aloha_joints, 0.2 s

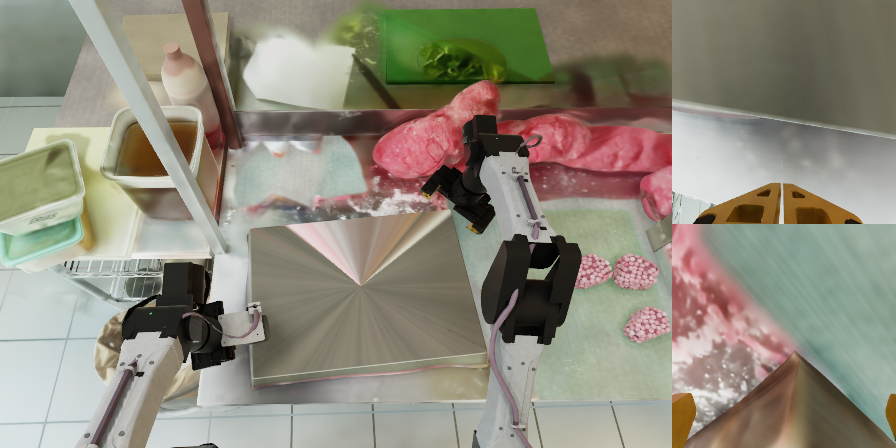R joints -3 140 124 -69 -5 37, 497 -239 43, 10 9 -99, -63 -76 -13, 94. L joints 2 75 42 -49 11 80, 228 208 55, 16 -18 -97, -97 -22 -11, 0. Camera 58 7 851, 45 0 -89, -1 -100 -1
[0.038, 1.308, 0.737, -0.850, 0.198, 1.389, 0.00, -0.053, 2.436, 2.173, -1.212, -0.085, 0.644, 1.00]

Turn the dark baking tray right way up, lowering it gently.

[-0.018, 1.363, 0.670, -0.694, 0.185, 1.318, 0.00, -0.029, 2.358, 1.946, -1.024, -0.078, 0.666, 1.00]
